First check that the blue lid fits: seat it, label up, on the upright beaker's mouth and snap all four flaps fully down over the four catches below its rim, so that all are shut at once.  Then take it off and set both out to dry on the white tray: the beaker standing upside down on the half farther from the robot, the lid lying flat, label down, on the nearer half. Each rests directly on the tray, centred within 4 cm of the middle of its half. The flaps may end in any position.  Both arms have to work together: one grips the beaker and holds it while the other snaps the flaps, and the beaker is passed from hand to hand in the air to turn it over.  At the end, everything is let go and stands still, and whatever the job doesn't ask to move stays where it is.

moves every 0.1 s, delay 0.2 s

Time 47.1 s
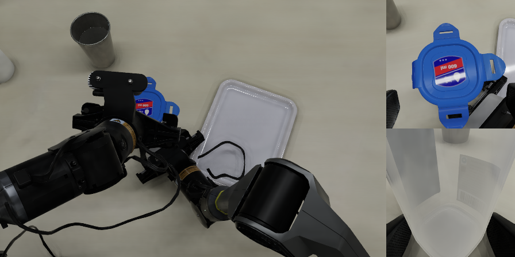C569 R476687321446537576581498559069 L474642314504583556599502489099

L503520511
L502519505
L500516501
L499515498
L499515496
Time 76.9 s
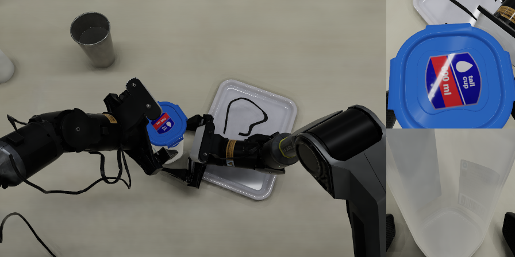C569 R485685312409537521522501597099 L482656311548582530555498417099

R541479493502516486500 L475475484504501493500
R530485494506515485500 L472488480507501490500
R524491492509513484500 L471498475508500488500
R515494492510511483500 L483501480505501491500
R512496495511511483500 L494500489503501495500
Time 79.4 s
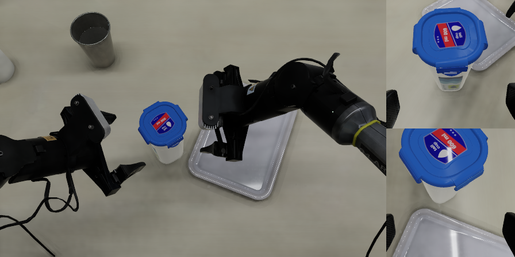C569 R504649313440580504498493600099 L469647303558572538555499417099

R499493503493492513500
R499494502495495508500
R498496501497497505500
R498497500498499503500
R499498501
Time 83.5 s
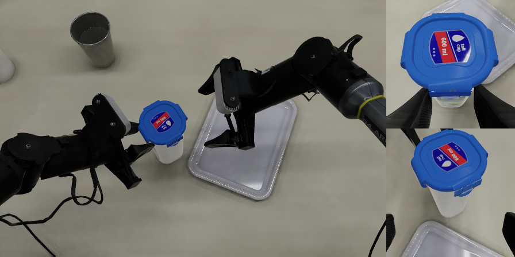C569 R504647314430571493491501600099 L476653307559570540557499418034

L499500499500500500492
L499500500500500500495
L499500500500500500495
L499500500496503505505
L498500500493507510500
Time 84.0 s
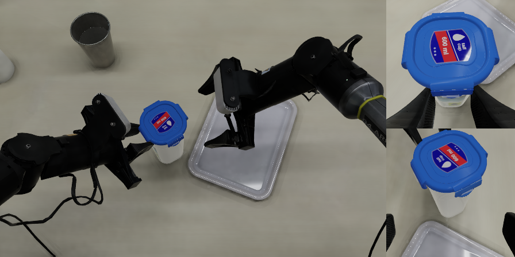C569 R504647314430571493491501600099 L476653307559570540557499418032

L497499501490509514500
L496499501489510516500
L495499501489509517500
L496500501490510518500
L496500501490510518500
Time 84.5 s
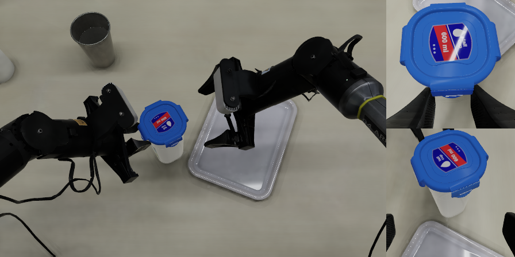C569 R504647314430571493491501600099 L474653308548584524547499412032

L496499502491510518500
L495499502491510519500
L495499502492510519500
L495499503494512516500
L495499504495514513500
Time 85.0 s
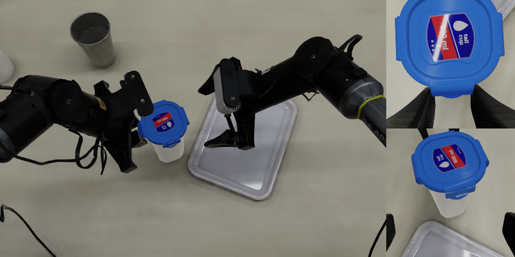C569 R504647314430571493491501600099 L473652309527596509533499406032

L496500506497517508500
L498500507499519505500
L498500506500516502500
L498500504499510502500
L498500502499504501500
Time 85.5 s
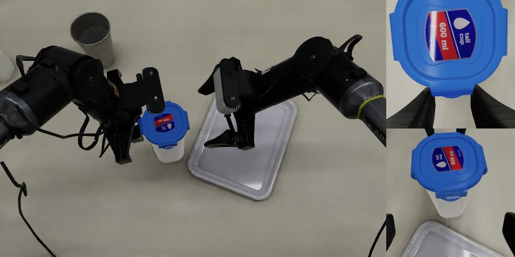C569 R504647314430571493491501600099 L472652312520598502513500401032

hold
hold
hold
hold
hold
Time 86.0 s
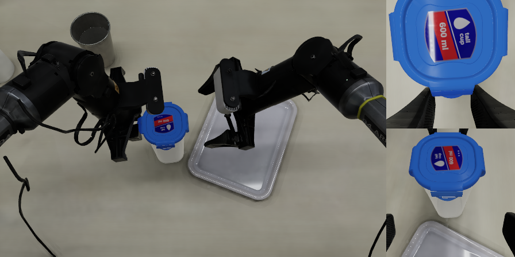C569 R504647314430571493491501600099 L472652312520598501511499401032

hold
hold
hold
R491506498500501501460 L500500500500500500522
R483512497500501502460 L500500500500500500522
R485511498501501501470 L500500500500500500513
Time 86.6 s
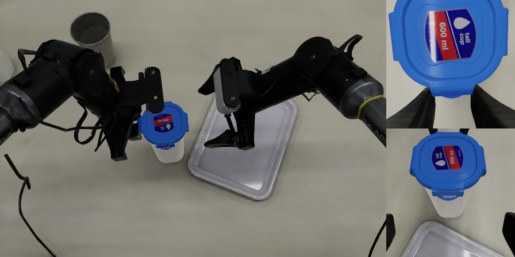C569 R504647315430571493491501600085 L472652312520598501511498401041

R484513496500501501489 L496497500501500494500
R485513495 L492496499502500490500
R485513495500501501500 L490495498502500487500
R487512496 L493494499503500488500
R492508497 L496493500504500487500
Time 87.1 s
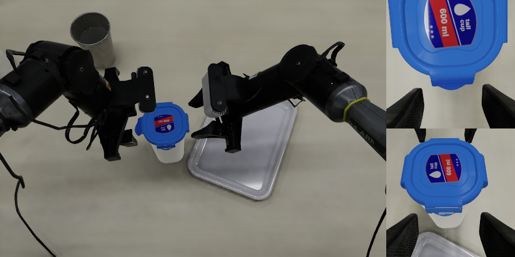C569 R497651314428569495493500600055 L468652311528596499510496401053

R496505497 L496493500504500485500
R498504498 L496492500504500484500
R499504497 L498493500504499487500
R499504497 L500493501504499484500
R499504497 L502493501504499480500
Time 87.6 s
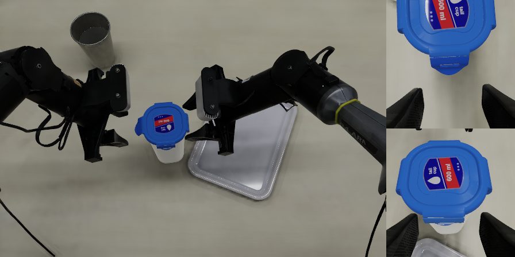C569 R496652314427569495493500600055 L466650311545589500509496401053

R499503498 L502492501505499476500
L503492501506499475500
L503493499504500482500
L504495497502500490500
L503498497499500496500
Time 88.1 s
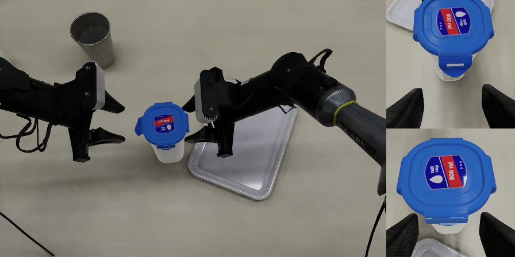C569 R496653313428569495493500600055 L465648313568573506510499401053

L503500496
L503500495
L503500496
L502501497
L501501498
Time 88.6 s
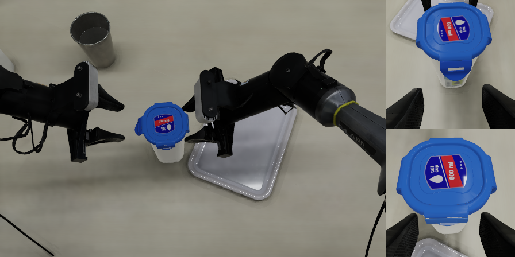C569 R496653313428569495493500600055 L466648312569572506510499400053

hold
hold
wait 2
R500500500500500500495
R500500500500500500495
R500500500500500500490
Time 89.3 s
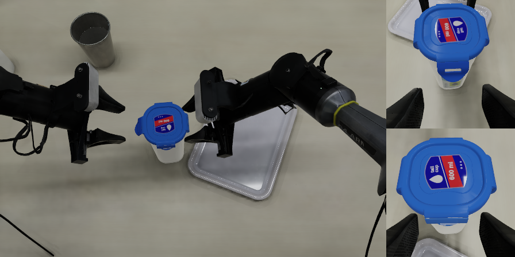C569 R496653313428569495493500600053 L466648312569572505510498401053

R500500500500500500490
R500500500500500500490
R500500500500500500490
R500500500500500500490
R500500500500500500490
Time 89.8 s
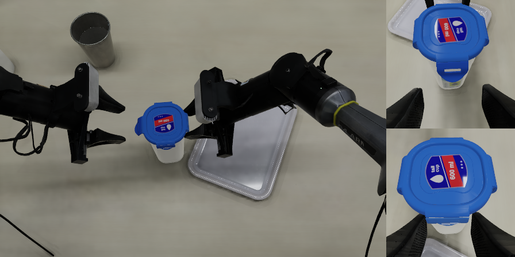C569 R496653313428569495493500600035 L466648312569572505510498401053

R500500500500500500493
R500499500500500500493
R500500500500500500495
R500500500500500500505
R501500497500506494500
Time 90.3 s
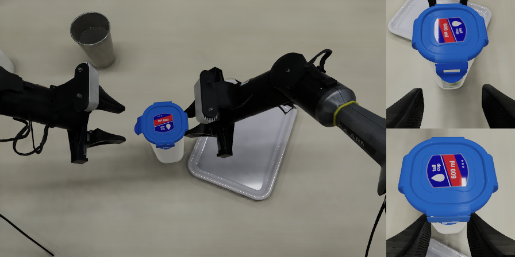C569 R496653313428569495493500600033 L466648312569572505510498401053

R502500495500511488500
R503499493500515483500
R505499493500516481500
R506499494499517481500
R506498496499517481500
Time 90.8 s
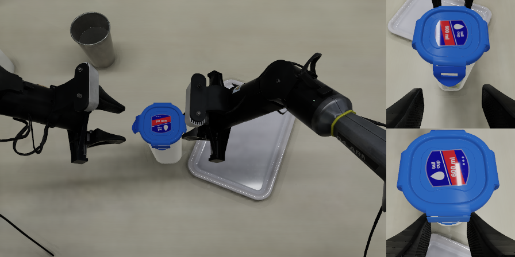C569 R495653311441581504508501600033 L466648312569572505510498401053

R506498496498517481500
R505498495497517480500
R506498494496517480500
R505498495495517480500
R504499495495518483500
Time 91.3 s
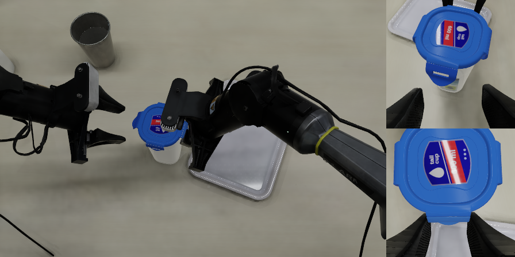C569 R496653308463592510528501596033 L466648312569572505510498401053

R504498495496520485500
R502499494497522490500
R500499493498524494500
R498499494500525497500
R496499494501526498500
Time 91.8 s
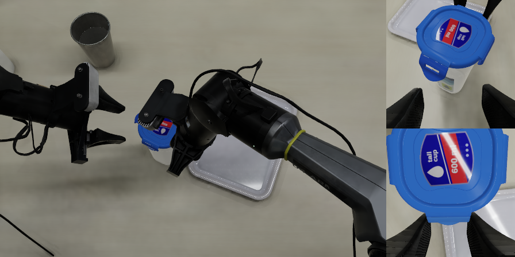C569 R495653304483598511556500583033 L466648312569572505510498401053

R495499495501526498500
R494499495501526498500
R494499496500526498500
R493499497501526499500
R493499498501526499500
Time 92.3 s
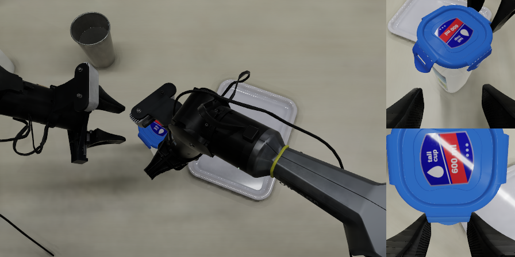C569 R493653301489598516579499561033 L466648312569572505510498401053

R493499499501525499500
R496499501501517498500
R496499502503516499500
R495499502504516499500
R495499503505516499500
